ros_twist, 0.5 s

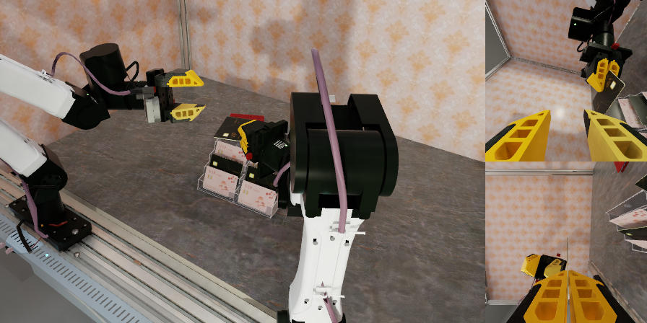R 269 -7 203, 29 96 0, 1 0 -100, 0. L 241 82 266, 40 -91 9, -17 -18 -97, 39. Camera -310 -408 617, 68 47 -57, 58 -82 0

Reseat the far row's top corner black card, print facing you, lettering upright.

right_twist: {linear: {x: -0.002, y: 0.002, z: -0.002}, angular: {x: -0.01, y: -0.22, z: -0.47}}
right_gripper: {position: 0.000}
left_twist: {linear: {x: 0.001, y: 0.000, z: 0.000}, angular: {x: -0.67, y: 1.48, z: -0.13}}
left_gripper: {position: 0.040}
